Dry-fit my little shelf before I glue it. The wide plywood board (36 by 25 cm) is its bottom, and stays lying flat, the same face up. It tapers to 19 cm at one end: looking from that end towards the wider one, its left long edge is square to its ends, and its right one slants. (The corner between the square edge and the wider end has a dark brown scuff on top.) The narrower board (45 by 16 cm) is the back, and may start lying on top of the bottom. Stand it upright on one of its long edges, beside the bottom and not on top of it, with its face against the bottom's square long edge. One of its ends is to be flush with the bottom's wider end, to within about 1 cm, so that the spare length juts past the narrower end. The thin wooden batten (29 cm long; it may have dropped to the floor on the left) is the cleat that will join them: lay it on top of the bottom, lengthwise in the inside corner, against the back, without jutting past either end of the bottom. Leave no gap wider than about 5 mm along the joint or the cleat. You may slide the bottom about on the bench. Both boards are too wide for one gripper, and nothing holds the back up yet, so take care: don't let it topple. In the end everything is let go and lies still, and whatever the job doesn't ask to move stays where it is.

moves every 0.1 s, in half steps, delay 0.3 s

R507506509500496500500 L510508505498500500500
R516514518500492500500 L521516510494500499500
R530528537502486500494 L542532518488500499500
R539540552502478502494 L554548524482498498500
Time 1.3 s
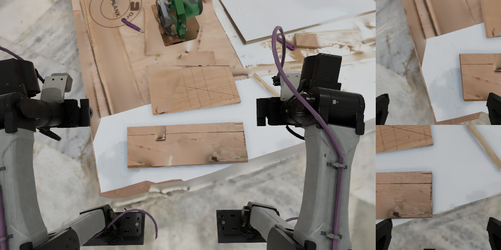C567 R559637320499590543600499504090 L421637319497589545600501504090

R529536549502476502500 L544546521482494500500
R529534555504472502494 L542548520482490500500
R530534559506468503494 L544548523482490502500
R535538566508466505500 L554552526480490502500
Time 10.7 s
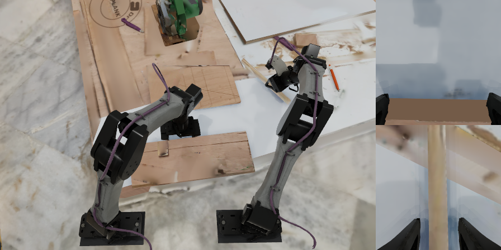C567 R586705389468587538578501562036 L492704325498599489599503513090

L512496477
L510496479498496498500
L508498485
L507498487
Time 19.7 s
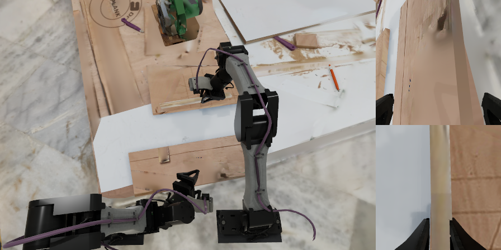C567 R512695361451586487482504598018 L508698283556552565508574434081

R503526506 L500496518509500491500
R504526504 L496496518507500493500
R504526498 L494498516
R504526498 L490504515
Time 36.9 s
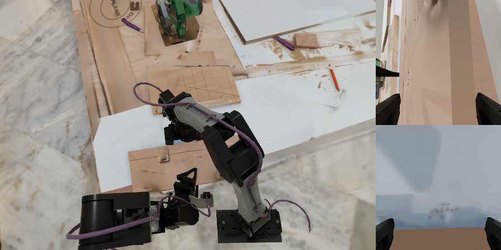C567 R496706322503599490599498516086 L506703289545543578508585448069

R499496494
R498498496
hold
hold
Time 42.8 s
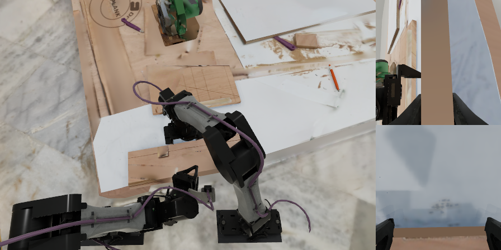C567 R495704322502599489598500518086 L506687291545544577507585447022

R523404549519500510500 L504500496494502497490
R524388559527498515500 L504496500488502497490
R522376563532496519500 L502492504484502494490
R526372565534496520500 L499488506479504494490
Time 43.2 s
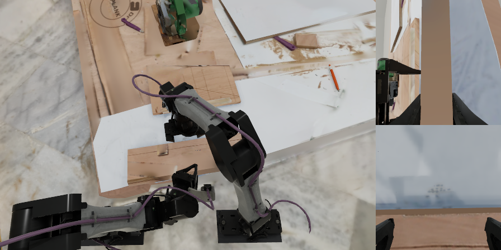C567 R497697323504599485598499518086 L506686292544543579507586449022

R530374565536496520500 L497484508473504491490
R532376564536496520500 L501480510467504491490
R532378562536496520500 L503480510463506488490
R540384564538494520500 L505478509461506488490
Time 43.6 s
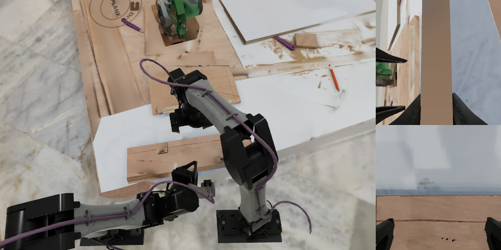C567 R502685328499600490598503518086 L505685295543547577508583445022

R545390567538494520500 L506476505459508486490
R550398565538494520500 L506476501459508486490
R557408570540494520500 L510476503459508486490
R561416573542492520500 L512474505459508486490
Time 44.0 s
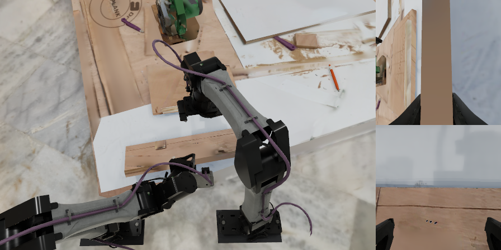C567 R509674334492600498598509519086 L504681300542556571511575435022

R567420577546492521500 L515470510459508486490
R545428569543492516500 L516478500467508485490
R545430573545492515500 L526478505467508485490
R549430575547492515500 L531474509466510482490
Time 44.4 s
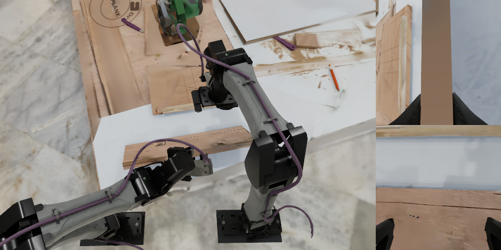C567 R519668339484599503597515519086 L503677305543565562513564424022

R562426585551492517500 L534466520462508482490
R554428578549496515500 L531470509468508483490
R556426580549494513500 L533470507470510481490
R556424582551492513500 L539470512470510481490
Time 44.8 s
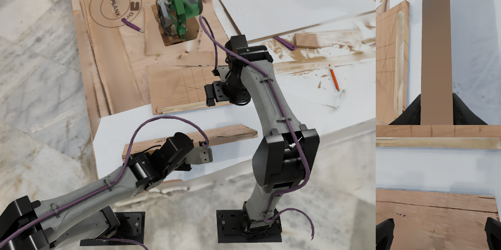C567 R528666344478597508596520521086 L503675310543572554515553417022

R565422589553492515500 L544466523468510479490
R558432580547494511500 L541468514474510481490
R560442581543494510500 L543470512476510479490
R560448581541492510500 L547470513478510480490
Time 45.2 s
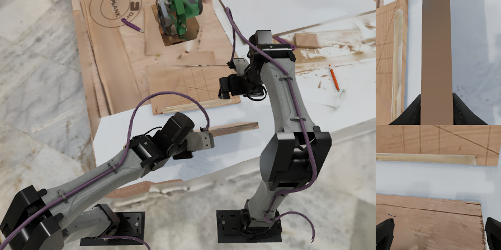C567 R537663350470594518594525523086 L504672316544578545517542411022

R570446586543492510500 L554470524476510479490
R563446575541494508500 L549472515480510480490
R565444573542494506500 L547472515480510480490
R565440573543492508500 L547474515480510480490
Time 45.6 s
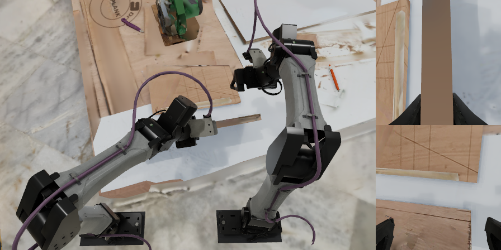C567 R547660357463589526592530526086 L507671323545581539518535408022

R572438580545492509500 L554474524478510480490
R562446565537494508500 L549476515480508480490
R559448556536496506500 L549474513480508480490
R549448551534494505500 L546474507478508480490
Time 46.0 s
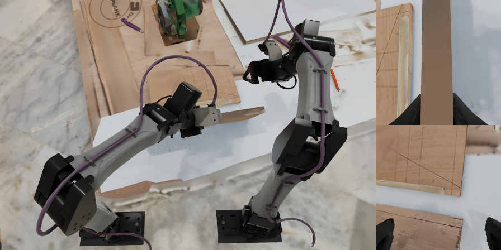C567 R557658365458584535590533530086 L511671330546582534518529406022

R545446549534494503500 L547474509478508480490
R543448547532494503500 L544474506480508480490
R537454536528496501500 L539474496482508480490
R529456531526498499500 L535474490482508480490
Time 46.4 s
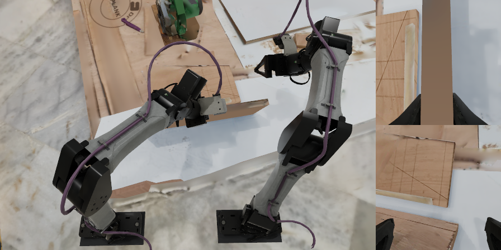C567 R565656371453578541588536532086 L515671337546583530518525405022

R521458526524498498500 L535474488482508480490
R521456528524498496500 L535474490482508480490
R525458531524498496500 L537474490482506480490
R527460529522498496500 L535474490482506480490
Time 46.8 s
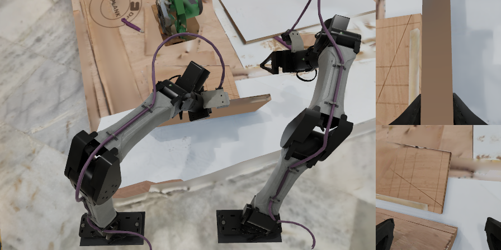C567 R569655374450575543586537535086 L517671341547584528518522404022

R526462525522500496500 L534474485484506480490
R522462522521500494500 L532476483484506480490
R516462518521500494500 L530476481484506480490
R516462520521500494500 L528474479484506480490
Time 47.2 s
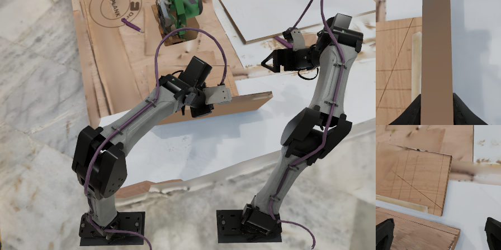C567 R570654376449573544585538536086 L519670344547584526518520404022

R516462520521500494500 L527474477484506480490
R516462520521500494500 L527474475486506480490
R516464520521500494500 L527476475486506480490
R512470517517500494500 L527476475486506480490
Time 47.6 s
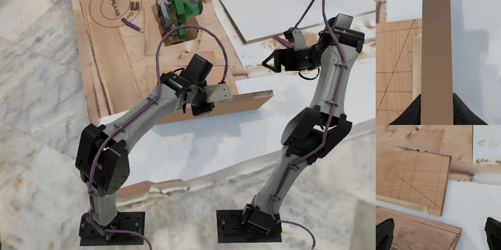C567 R571654375448573544585538536086 L520670345548584525518519403022

R507478511513500495500 L527476477486506480490
R501484506508500497500 L524476480490506483490
R500488500 L522478484491506485490
R498492496 L517484490495504487490
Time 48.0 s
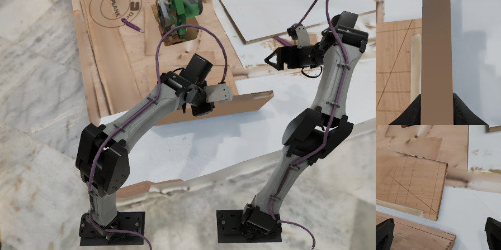C567 R573651378449571549586534538086 L520670344549584523517516403022

R497494494 L513488491497504492490
R497494494 L509494495499502494490
R497494494 L504494498
R498496496 L502496500
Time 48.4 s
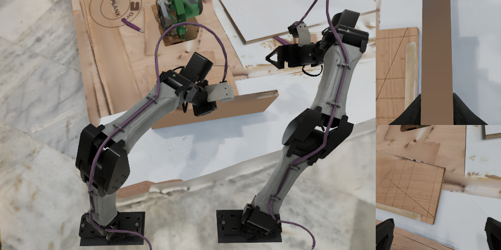C567 R573651379450570551586532539086 L522668342553582519517512402022

hold
hold
hold
hold
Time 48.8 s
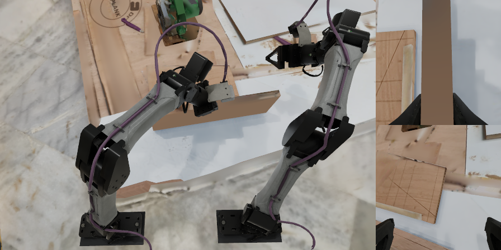C567 R573649378450570551586532540086 L523668342555582518517510402022

hold
hold
L498500498
L496500496
